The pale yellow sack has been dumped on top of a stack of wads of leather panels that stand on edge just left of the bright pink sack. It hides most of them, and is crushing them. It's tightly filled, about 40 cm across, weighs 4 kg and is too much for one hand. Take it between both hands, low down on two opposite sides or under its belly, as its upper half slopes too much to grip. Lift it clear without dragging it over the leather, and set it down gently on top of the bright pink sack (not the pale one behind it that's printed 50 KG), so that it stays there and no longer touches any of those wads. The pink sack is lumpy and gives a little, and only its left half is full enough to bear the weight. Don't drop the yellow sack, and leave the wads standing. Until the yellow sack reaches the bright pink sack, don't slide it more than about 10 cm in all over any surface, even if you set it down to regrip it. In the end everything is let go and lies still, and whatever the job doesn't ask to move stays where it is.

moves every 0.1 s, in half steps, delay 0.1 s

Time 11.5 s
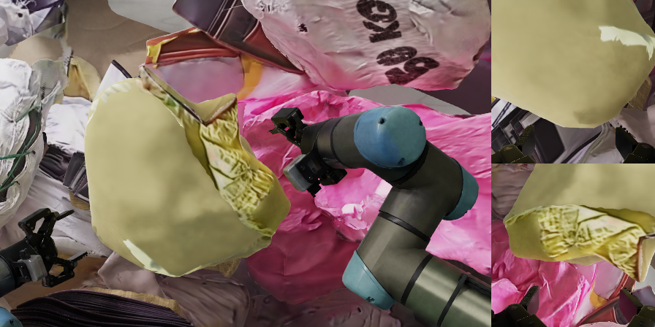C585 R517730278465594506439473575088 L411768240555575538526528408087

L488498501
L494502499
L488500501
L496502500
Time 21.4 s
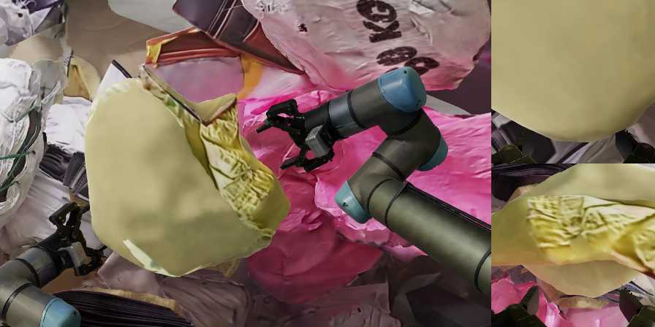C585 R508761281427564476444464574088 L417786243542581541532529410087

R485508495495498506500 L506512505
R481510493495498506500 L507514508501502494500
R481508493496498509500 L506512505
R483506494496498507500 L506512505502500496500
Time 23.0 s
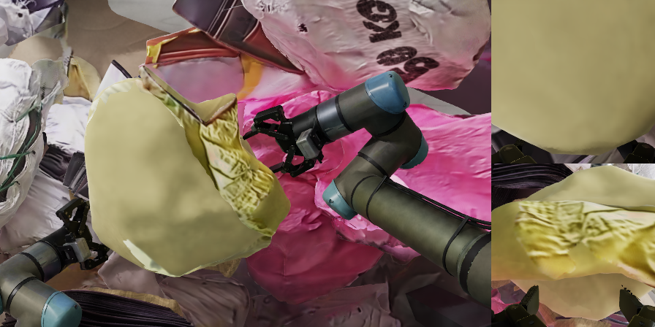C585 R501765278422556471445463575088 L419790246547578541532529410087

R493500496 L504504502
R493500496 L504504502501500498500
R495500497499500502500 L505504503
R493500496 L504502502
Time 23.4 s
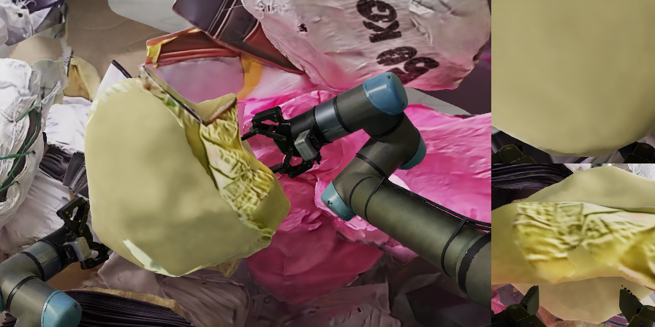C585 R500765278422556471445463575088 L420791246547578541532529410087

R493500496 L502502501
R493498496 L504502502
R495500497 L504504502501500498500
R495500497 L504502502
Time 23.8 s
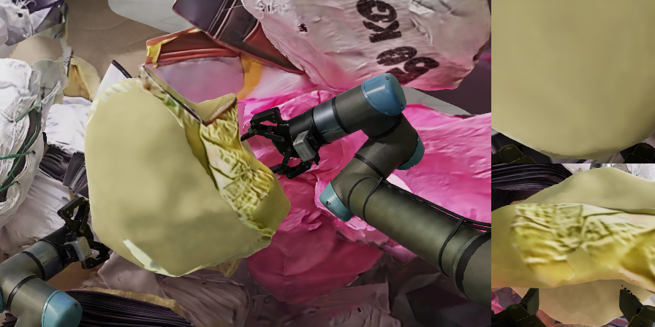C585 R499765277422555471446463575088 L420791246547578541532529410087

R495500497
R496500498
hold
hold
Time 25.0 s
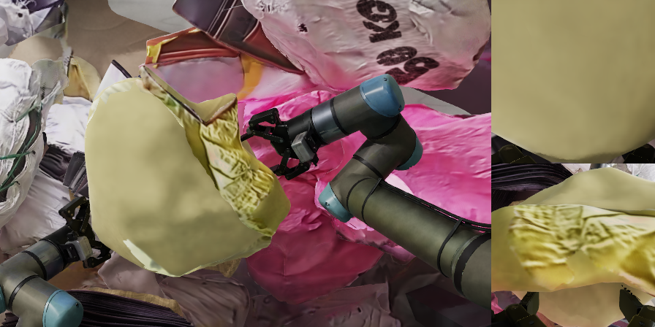C585 R498765277422555471446463575088 L421791247548577542532529410088

L504500500
L504500500
L504500500
L504500500
L504500500
R500496500 L506496501
R500494500 L508494502
R500490500 L510490503
R498484499 L509488504
R498482499 L511486505
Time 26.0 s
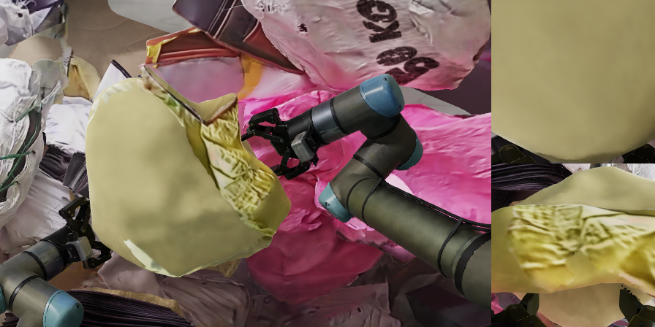C585 R498765277422556471446463575087 L421791246548577542532529410087

R496478498 L508484506
R496478498 L508482506
R496476498 L506482505
R500500500500500500500 L500500500
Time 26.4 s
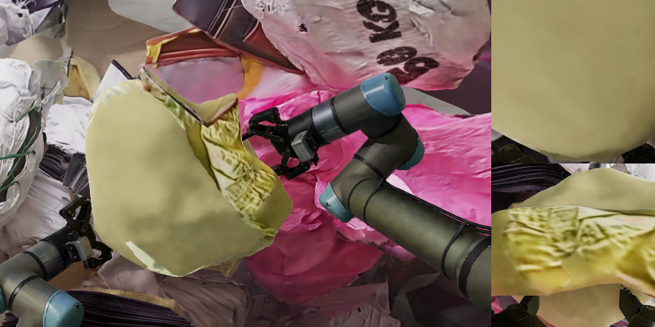C585 R499763277422556471446464576087 L422790246548577541532528410087

R500500500 L500500500
R501502498 L495520497
R500494500 L493518496
R500498500 L495518497
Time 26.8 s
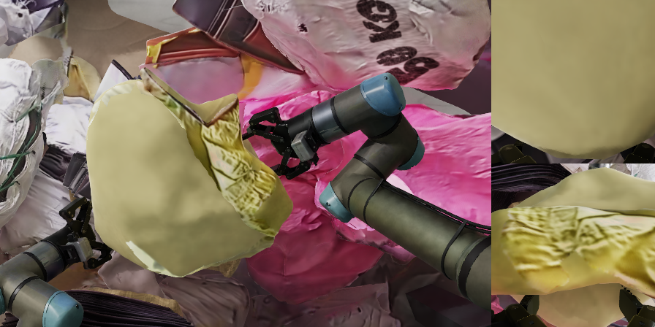C585 R499763277422556471446464576087 L421791246548577542532529410088

R502500501 L498510499
hold
hold
hold
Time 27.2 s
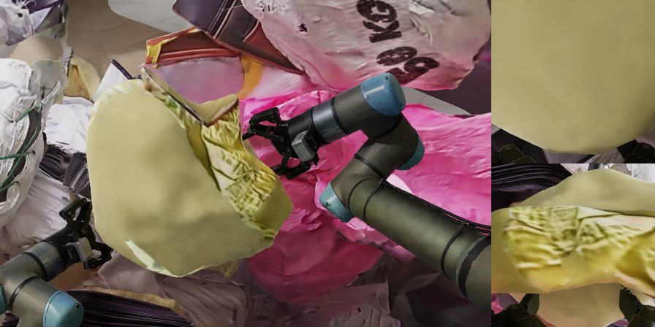C585 R499763277422556471446464576087 L421792246548577542532529410088

hold
L504496500496496498500
L509492500494492495500
L511492501494494495500
L509494500
L506494501
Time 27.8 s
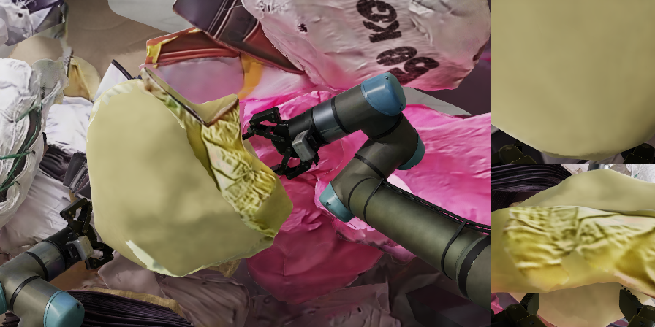C585 R499763277422556471446464576087 L422792246549577541536525410088

L504494502
L502496501
hold
hold
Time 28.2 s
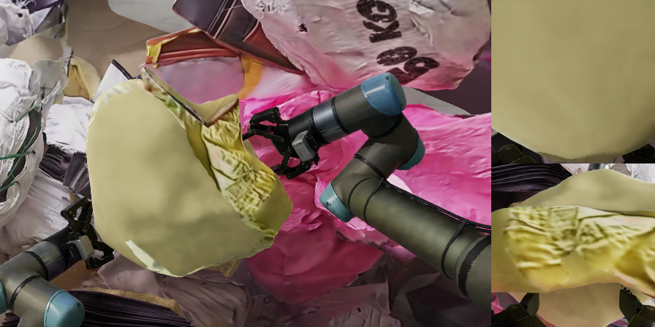C585 R499763277422556471446464576087 L422791246549577541535525410088

hold
L504498500501498498500
L506498501499496497500
L508498502497494496500
L507498504497494496500
L507498504
L506498505
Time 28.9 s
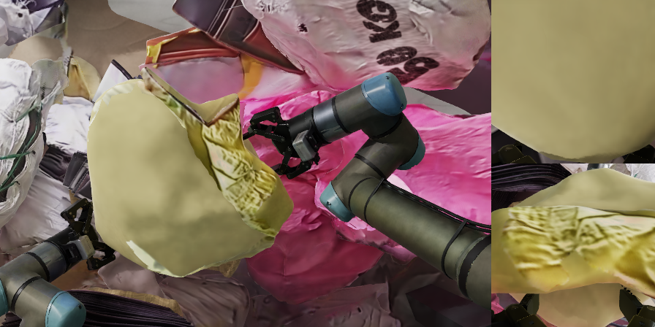C585 R499763277422556471446464576087 L423791245548577541538524411088

L506496505
L504496504
L504498504
L504498504
L504498504
L504498504
R496496498 L504496504
R495494497 L503494504
R495492497 L503490504
R493488496 L501488503
R494484495 L500484504
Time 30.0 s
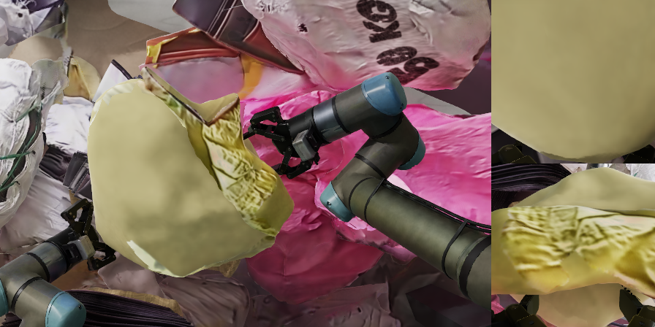C585 R499763277422556471446464576088 L423791245549577541539523411088

R494480495 L500482504
R494474495499498502500 L502476505498500499500
R496472494497500501500 L503474504
R497464492496500500500 L505468503496502498500
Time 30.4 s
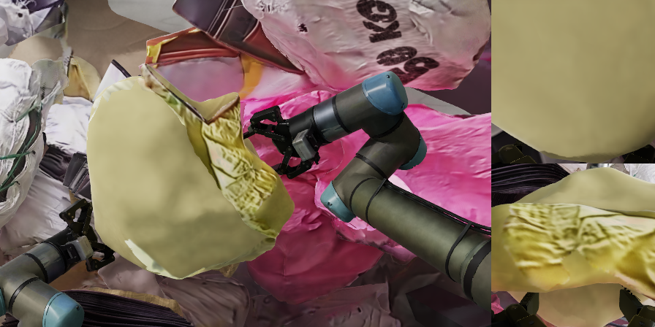C585 R499761277423556471446465576088 L423788245549577541539522411088

R499460493494500499500 L507464504496502498500
R504456493494500499500 L510460503493502496500
R506454492494502499500 L515458501493502496500
R509454491494502499500 L518458500493502496500
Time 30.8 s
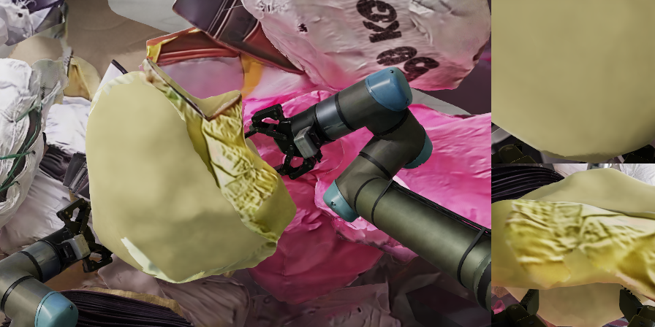C585 R500757277423557470446468578088 L424784244550578538538519410088

R509456491492502498500 L516460499495502497500
R506462492494500499500 L513466502
R504466491 L513470502496502498500
R501478494 L507480504
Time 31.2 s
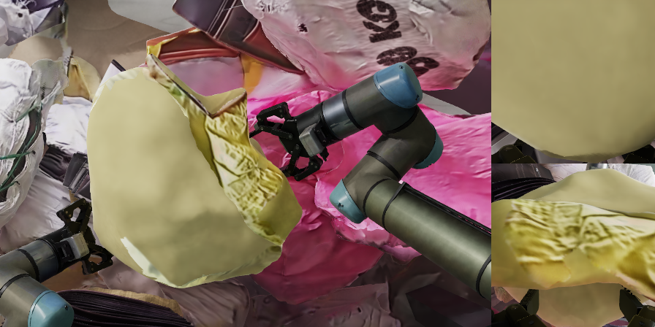C585 R502749276424557469447473580088 L426777243552579533537514408088

R498486495 L504488504
R496492496 L502494505
R495492497 L502494505
R495492497 L502494505
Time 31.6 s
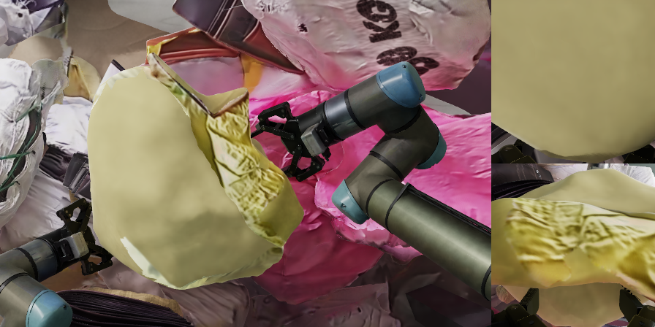C585 R503748275424557469447473580088 L427775243553579532537513408088

R495492497 L502494505
R495492497 L502496505
R495492497 L502496505
R495492497 L502496505
R495492497 L502494505
R495492497 L502494505
R506492496 L514494507
R519490498 L525494508
R530490499499500502500 L536494509
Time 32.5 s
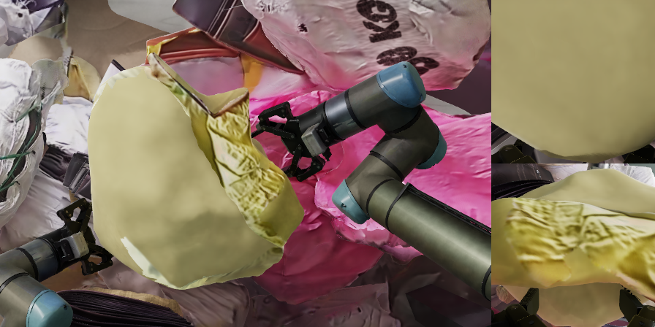C585 R503748275424557468447473580088 L427775243552579532537513408088

R528490498 L535494511
R529490496 L535494511503502499500
R529490496 L533492510
R529490496501502503500 L535492511
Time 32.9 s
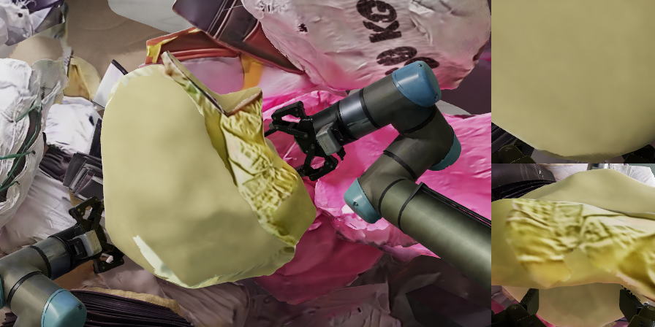C585 R510748275424556469447473581088 L434775244553579532536513408088

R528490498 L533492510
R528490498 L534494512503502499500
R529490496 L531492513
R530492495502502501500 L531494513502504501500
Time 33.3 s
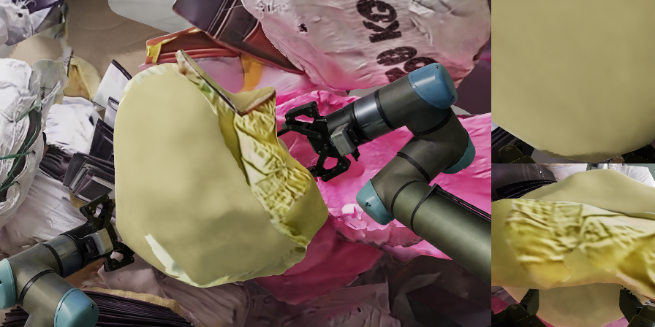C585 R516748275423556470448473581088 L439775245553579532535514407088

R529492496 L532494512
R529492496504504502500 L532494512502504501500
R529492496 L532494512
R530492495 L533494514
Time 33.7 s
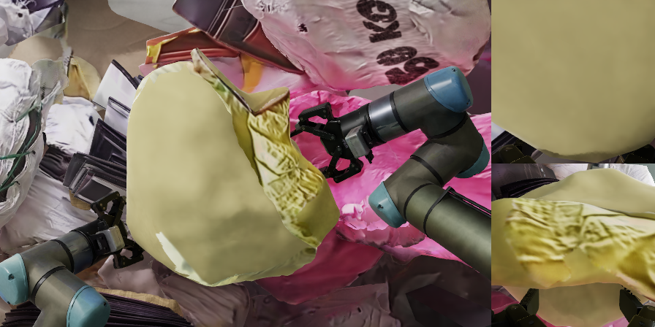C585 R521748275423557471450473582088 L444775246553579531533514407088

R526492497501502503500 L531494513503502499500
R527492495 L531494513503504499500
R528492494501504503500 L531494513
R530492495 L533496514503504499500
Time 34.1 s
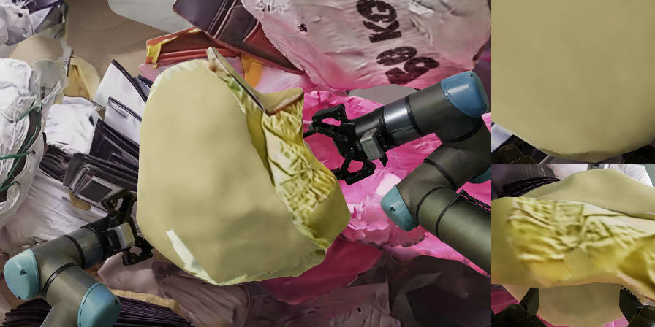C585 R527747275422556474452472583088 L449774248554579530531514406088

R528492494503504504500 L533496514503504499500
R527492495 L532494516504504500500
R527494495503504504500 L533494514504504502500
R529494496 L533494514502504501500
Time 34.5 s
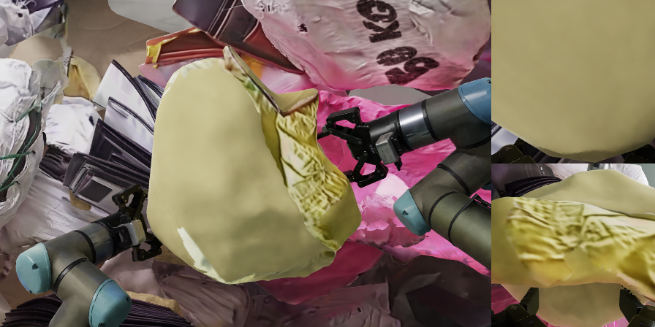C585 R533747274421556476454471584088 L454774249555579529529515405088

R529494496502504501500 L533496514503506499500
R528494494502504501500 L533496514
R528494494501504503500 L530496515503506499500
R530494495503504504500 L533496514
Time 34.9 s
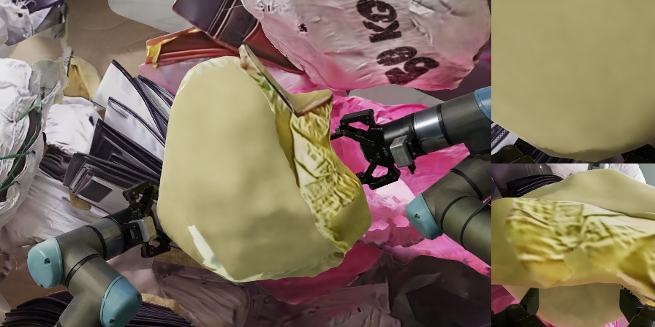C585 R539748273420556479457471585088 L460774251555578528526516405088

R530494495503504504500 L532496516502504501500
R528494494 L533498514502504501500
R529496496502504501500 L532496516504504500500
R527494495502504501500 L533496514503506499500
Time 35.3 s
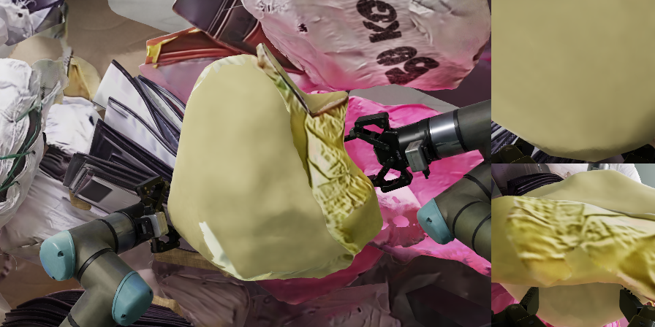C585 R545748272419556481459470586088 L465775253555579527523517404088

R528494494503504504500 L533496514503504499500
R529496496503504504500 L532496516503506499500
R530496495 L533498514
R529496496502504501500 L532496516504504500500
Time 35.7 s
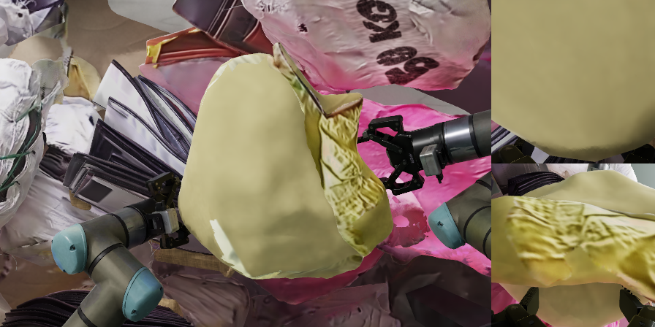C585 R551748272418555484462468587088 L470775255556579526520518404088

R530496495502504501500 L533498514502504501500
R529496496504506502500 L533498514502506501500
R529498496 L533498514
R529498496503504504500 L533498514504504500500
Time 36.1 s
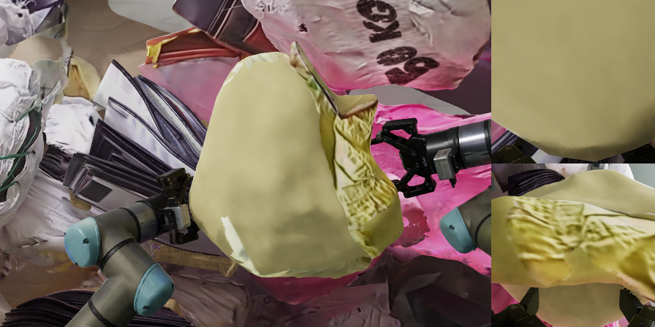C585 R557748271418556488465468588088 L475775257556579525517518403088

R529498496 L533498514503504499500
R529498496501504503500 L534500512
R529500496 L533500514503504499500
R529500496502504501500 L534502512
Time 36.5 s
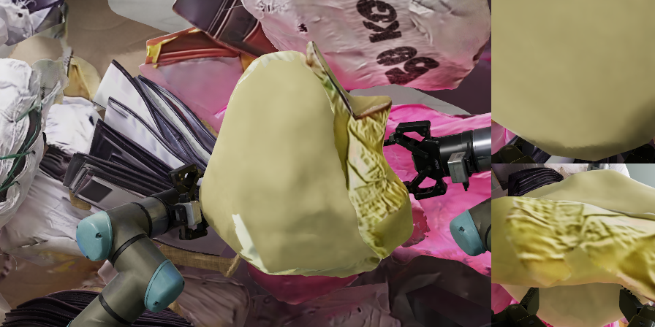C585 R563749270417555490467467589087 L481775259557579524514520403088

R529500496 L536502513503504499500
R529500496504504502500 L535504511
R529502496 L536504513503504499500
R529502496 L535504511
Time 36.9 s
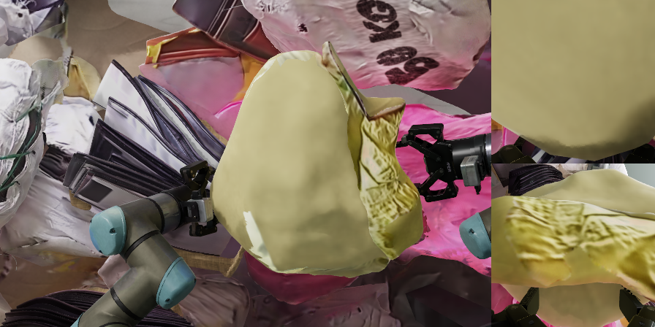C585 R568750270417555492470467589087 L486776260557579524512520403088

R528502498501502503500 L534504512503504499500
R528502498 L536506509
R525502499 L533506510
R523504498502500501500 L530506508501502498500
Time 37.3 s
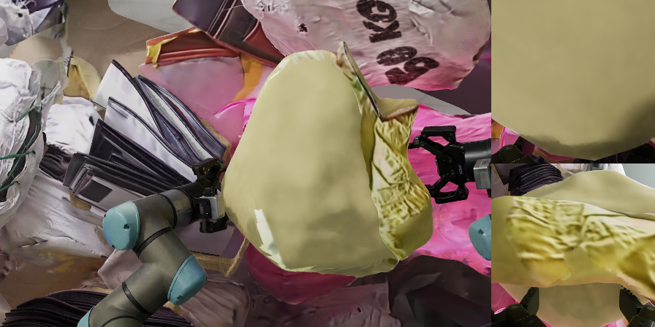C585 R574751270417555494471466590087 L492777261557579523510521403088

R521504499 L527506509
R519504498502502501500 L527504509
R509500500 L518500509
R509500500 L517502506500502500500
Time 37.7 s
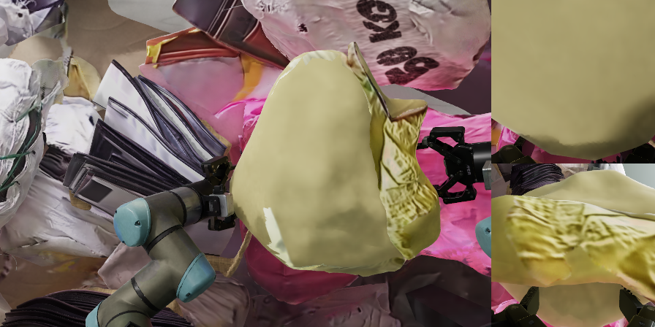C585 R578753269417555495472465590087 L496779262558579522509521403088

R509502500 L517502506
R513502500 L520502505
R510502498 L518502504
R510502498 L518502504
